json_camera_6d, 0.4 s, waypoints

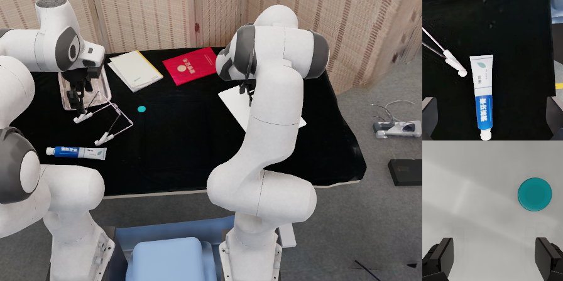R 137 -165 1570, -1 60 80, 46 72 -53, 64. L -369 -118 1212, 0 63 78, -5 78 -62, 85. Camera 1190, 0 -61 -79
{"right": {"position": [0.137, -0.165, 1.570], "rotation": [0.889, -0.365, 0.277, 0.458, 0.715, -0.528], "gripper": 0.064}, "left": {"position": [-0.369, -0.118, 1.212], "rotation": [0.999, 0.033, -0.032, -0.045, 0.780, -0.625], "gripper": 0.085}}

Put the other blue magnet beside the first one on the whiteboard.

{"right": {"position": [-0.033, -0.167, 1.540], "rotation": [0.890, -0.361, 0.279, 0.456, 0.705, -0.543], "gripper": 0.064}, "left": {"position": [-0.369, -0.118, 1.212], "rotation": [0.999, 0.033, -0.032, -0.045, 0.780, -0.625], "gripper": 0.085}}
